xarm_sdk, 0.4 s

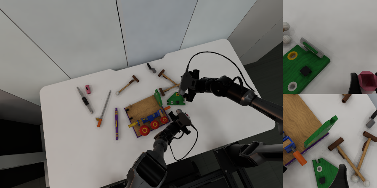R 384 -155 228, 49 30 -82, 80 -52 28, 72. L 247 -163 66, 31 -80 -51, -93 -36 0, 21. Camera 197 119 916, 29 -10 -95, -33 -94 0
right.set_servo_cartesian([383.9, -155.1, 227.9, 160.9, -29.6, 66.5])
right.set_gripper_position(614)
left.set_servo_cartesian([247.4, -163.2, 66.5, 179.8, -59.4, -68.9])
left.set_gripper_position(183)

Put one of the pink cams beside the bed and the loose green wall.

right.set_servo_cartesian([383.9, -155.0, 228.2, 160.8, -29.6, 66.5])
left.set_servo_cartesian([247.2, -163.1, 56.0, 179.8, -59.5, -69.0])
left.set_gripper_position(0)
